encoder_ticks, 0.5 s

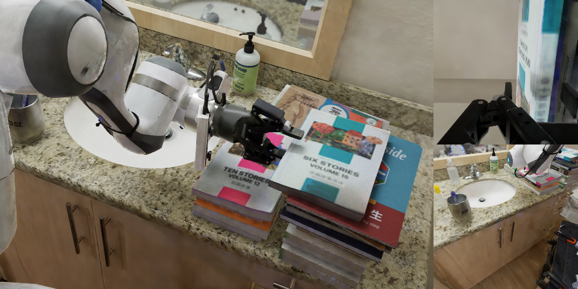R joints -7 25 -20 -118 -80 94 50, 472 364 204, 85 -52 -1, -1 0 -100, 59. Camera 210 -266 813, 13 72 -68, 99 -10 8
1967,2337,1821,703,1138,3118,2618,59

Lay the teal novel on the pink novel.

1964,2344,1824,710,1139,3114,2618,56
